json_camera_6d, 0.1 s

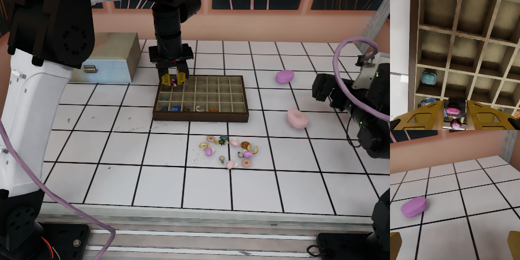R 360 -110 610, 14 -54 83, 98 19 -4, 93. L -56 -131 665, 3 66 75, 98 -15 10, 15. Camera 468, -1 -69 -72
{"right": {"position": [0.360, -0.110, 0.610], "rotation": [0.139, -0.817, -0.560, 0.980, 0.194, -0.040], "gripper": 0.093}, "left": {"position": [-0.056, -0.131, 0.665], "rotation": [-0.176, -0.733, 0.657, 0.984, -0.150, 0.097], "gripper": 0.015}}

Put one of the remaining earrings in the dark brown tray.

{"right": {"position": [0.360, -0.110, 0.610], "rotation": [0.139, -0.816, -0.561, 0.980, 0.194, -0.039], "gripper": 0.093}, "left": {"position": [-0.075, -0.145, 0.674], "rotation": [-0.059, -0.730, 0.681, 0.998, -0.046, 0.038], "gripper": 0.013}}
